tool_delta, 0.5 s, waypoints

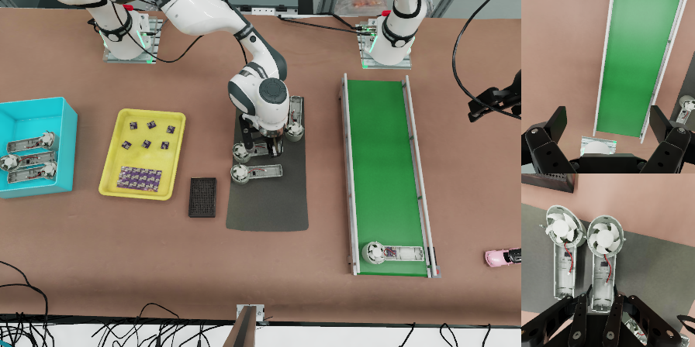R 41 997 434, 0 100 -1, -19 1 98, 43. L 491 574 326, 5 100 4, -99 6 -11, 89. Camera 1039, 1 95 32, 100 -1 0

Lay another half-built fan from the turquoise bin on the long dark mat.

R503501502500501499460 L500500500500500500501
